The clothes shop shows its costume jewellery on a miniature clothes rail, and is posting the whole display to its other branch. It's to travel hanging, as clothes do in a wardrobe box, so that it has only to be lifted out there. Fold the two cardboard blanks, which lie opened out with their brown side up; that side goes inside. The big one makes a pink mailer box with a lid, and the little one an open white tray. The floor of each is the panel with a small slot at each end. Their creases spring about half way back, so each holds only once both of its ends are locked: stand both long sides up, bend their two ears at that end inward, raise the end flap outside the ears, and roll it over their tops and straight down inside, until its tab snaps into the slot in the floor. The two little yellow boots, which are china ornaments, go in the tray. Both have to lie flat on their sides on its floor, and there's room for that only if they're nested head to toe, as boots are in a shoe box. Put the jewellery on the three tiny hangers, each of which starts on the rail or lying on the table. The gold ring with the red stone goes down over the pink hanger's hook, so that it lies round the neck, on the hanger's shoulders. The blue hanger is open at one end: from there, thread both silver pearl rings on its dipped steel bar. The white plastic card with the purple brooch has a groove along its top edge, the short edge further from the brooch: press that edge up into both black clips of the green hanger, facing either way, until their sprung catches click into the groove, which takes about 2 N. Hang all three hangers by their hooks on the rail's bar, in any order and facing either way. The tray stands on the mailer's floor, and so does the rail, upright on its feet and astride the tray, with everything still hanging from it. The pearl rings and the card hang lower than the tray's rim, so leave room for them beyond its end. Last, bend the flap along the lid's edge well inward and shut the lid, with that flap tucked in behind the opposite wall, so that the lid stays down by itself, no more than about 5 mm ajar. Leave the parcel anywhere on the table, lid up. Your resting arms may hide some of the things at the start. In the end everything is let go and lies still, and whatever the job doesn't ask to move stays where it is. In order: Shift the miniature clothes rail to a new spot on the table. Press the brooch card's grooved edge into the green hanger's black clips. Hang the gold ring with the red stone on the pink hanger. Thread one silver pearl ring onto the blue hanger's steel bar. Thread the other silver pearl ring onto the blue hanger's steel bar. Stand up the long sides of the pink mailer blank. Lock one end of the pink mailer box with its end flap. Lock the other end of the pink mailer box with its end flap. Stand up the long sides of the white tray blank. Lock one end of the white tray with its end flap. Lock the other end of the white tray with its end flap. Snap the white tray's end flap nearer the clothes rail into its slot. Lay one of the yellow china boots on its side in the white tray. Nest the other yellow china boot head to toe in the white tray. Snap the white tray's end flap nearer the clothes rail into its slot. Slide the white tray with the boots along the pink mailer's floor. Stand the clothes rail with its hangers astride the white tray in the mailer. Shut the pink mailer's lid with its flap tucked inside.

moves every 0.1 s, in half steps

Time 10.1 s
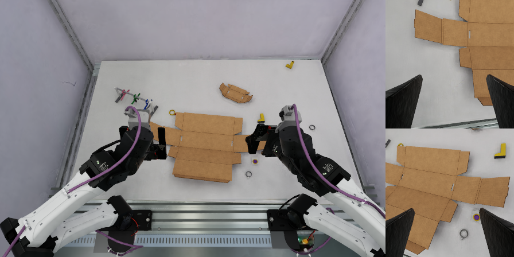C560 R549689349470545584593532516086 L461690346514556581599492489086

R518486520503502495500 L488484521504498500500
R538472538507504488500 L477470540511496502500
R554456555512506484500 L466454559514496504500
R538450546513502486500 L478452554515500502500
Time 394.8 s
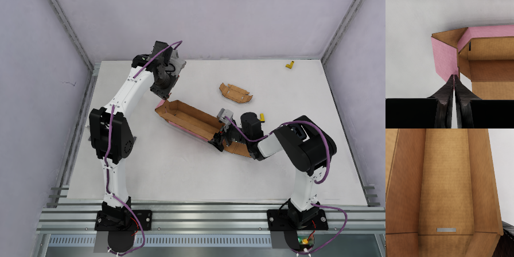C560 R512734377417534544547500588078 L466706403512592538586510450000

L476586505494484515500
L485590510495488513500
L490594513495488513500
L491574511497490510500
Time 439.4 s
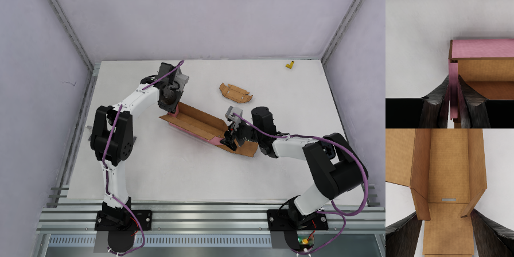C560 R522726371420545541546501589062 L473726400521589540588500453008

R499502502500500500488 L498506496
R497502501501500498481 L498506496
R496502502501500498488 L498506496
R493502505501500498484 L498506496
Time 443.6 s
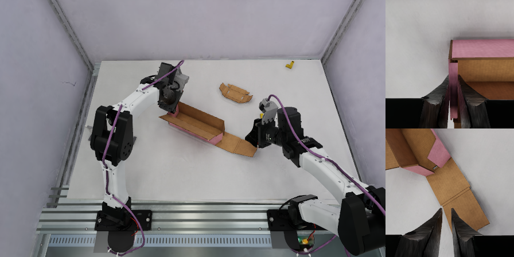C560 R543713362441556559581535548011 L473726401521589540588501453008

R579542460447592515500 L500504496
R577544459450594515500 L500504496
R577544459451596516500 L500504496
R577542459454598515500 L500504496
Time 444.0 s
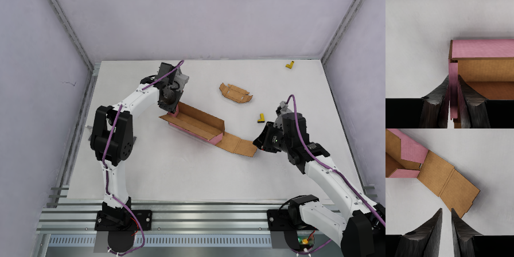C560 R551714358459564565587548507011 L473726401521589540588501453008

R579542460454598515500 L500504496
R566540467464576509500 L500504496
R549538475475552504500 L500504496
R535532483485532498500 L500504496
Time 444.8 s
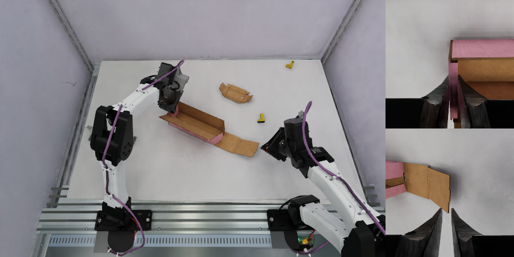C560 R560718353480574564577552464011 L473726401521589540588501453008

R513514494496506495500 L500504496
R507506500 L500504496
L500504496
L500504496
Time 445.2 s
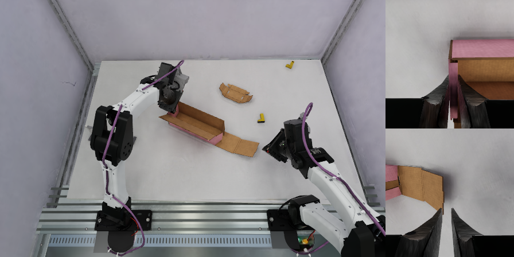C560 R561720353484576563577550460011 L473726401521589540588501453008

L500504496
L500504496
R498504499 L500504496
R498510499499500502500 L500504496
R497514501 L500504496
R498508503 L500504496
R496500507 L500504496
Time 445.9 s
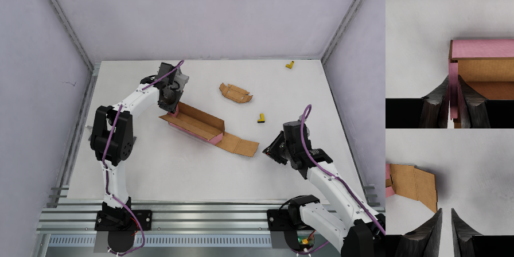C560 R562722351484578561577548458011 L473726401521589540588501453008

R496492511 L500504496
R494490510 L500504496
R494490510 L500504496
R494490510 L500504496
R495492509 L500504496
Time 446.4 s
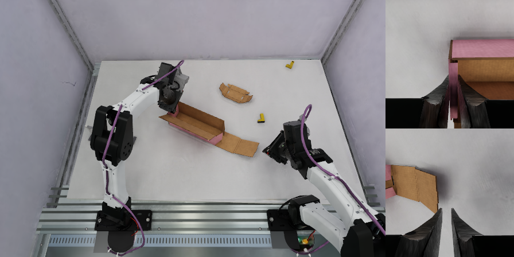C560 R562722352484577562577549459011 L473726401521589540588501453008

R496492507 L500504496
R495494504 L500504496
R496496502 L500504496
L500504496
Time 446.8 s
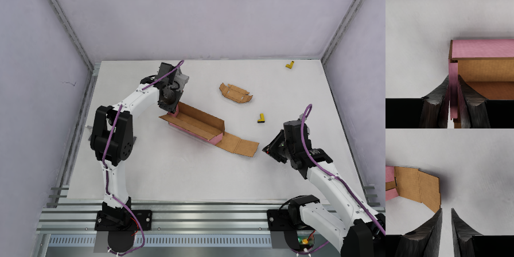C560 R562721353484576563576550459011 L473726401521589540588501453008

L500504496
L500504496
L500504496
L500504496
R493504505 L500504496
R487506511 L500504496
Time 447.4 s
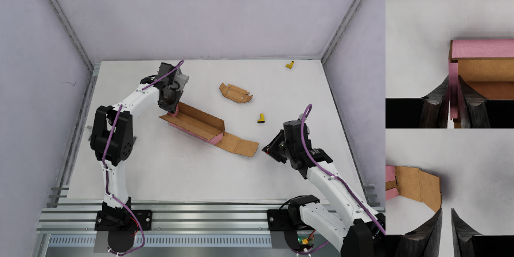C560 R561722353483576563576550459011 L473726401521589540588501453008

R488520509 L500504496
R493532508 L500504496
R497540505 L500504496
R501550503 L500504496
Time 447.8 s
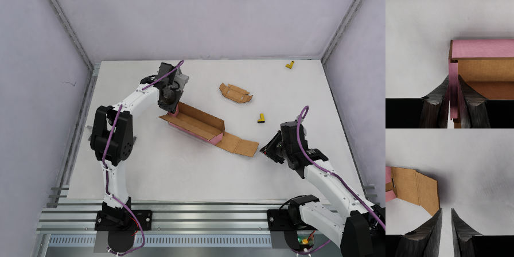C560 R560726353483576562576551459011 L473726401521589540588501453008

R501550503 L500504496
R499546506 L500504496
R499530506 L500504496
R498514508 L500504496
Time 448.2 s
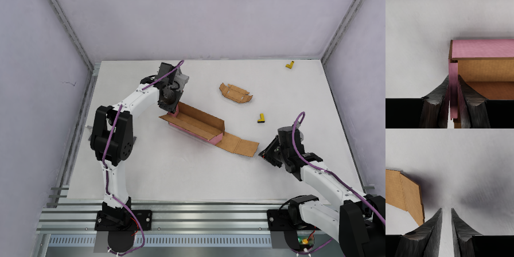C560 R560733353483577561576550458011 L473726401521589540588501453008

R477500519506500501500 L500504496
R459498527505500503500 L500504496
R441500533507500511500 L500504496
R437490544514502520500 L500504496
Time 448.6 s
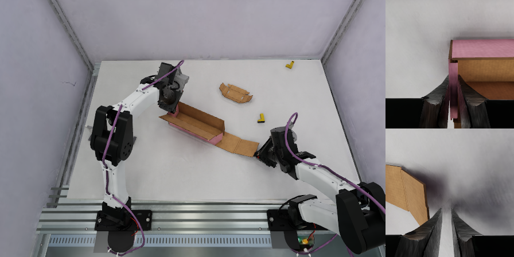C560 R554736354479578559575552459011 L473726401521589540588501453008

R431476559522504529500 L500504496
R422470566525504536500 L500504496
R414468563523500532500 L500504496
R410468559518498529500 L500504496
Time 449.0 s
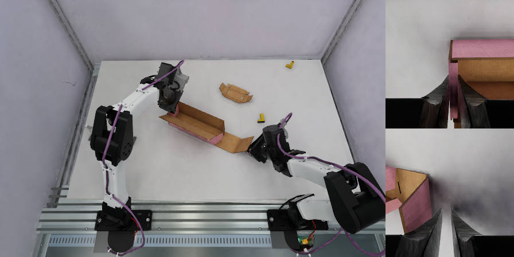C560 R545736361471570565567563462010 L473726401521589540588501453008

R415464554515498522500 L500504496
R423466552510500515500 L500504496
R436462546510500511500 L500504496
R437452544512498512500 L501504494
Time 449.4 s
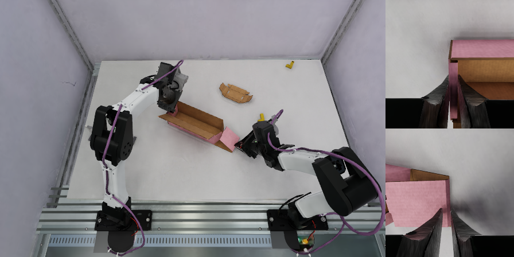C560 R537735365468569565565565462010 L471726402520589541589502454009

R443456538513498510500 L505504491
R445458535510498511500 L509504489
R440454535510498511500 L509504489
R436450534511496513500 L513504486494502499492
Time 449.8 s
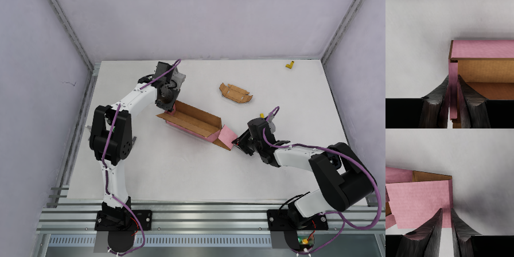C560 R535735368471570565566564461010 L469726403518589542589503455009

R437442533513496514500 L516504484494504499492
R436436530512494516500 L520504482495504497492
R437432528513494517500 L523504481493506496492
R437432528514492520500 L524504482493506496492
